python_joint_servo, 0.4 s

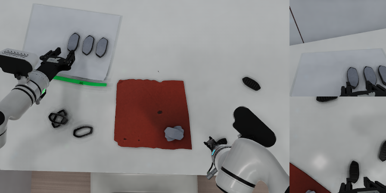R joints 33 69 -155 -106 57 58 108, 208 -277 43, 1 0 -100, -69 -72 -1, 31. L joints -51 -90 -11 -75 2 36 73, 477 171 54, 67 -12 -73, -19 -98 0, 38. Camera 282 -191 843, 9 14 -99, 3 -99 -14
right.servo_j([0.583, 1.200, -2.705, -1.855, 0.990, 1.006, 1.879])
right.gripper.move(0.031)
left.servo_j([-0.886, -1.563, -0.184, -1.314, 0.037, 0.623, 1.266])
left.gripper.move(0.038)

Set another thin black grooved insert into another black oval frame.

right.gripper.move(0.032)
left.servo_j([-0.758, -1.381, -0.183, -1.523, 0.245, 0.482, 1.315])
left.gripper.move(0.043)
